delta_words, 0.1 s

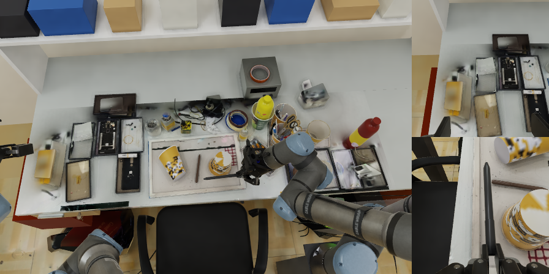R 130 1109 351, -53 84 -5, -9 0 100, 11. L -531 779 322, -6 86 50, 100 2 9, 88. Camera 1220, 0 91 42, 100 0 0

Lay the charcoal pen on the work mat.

R down 22 tipaway 0 close 11
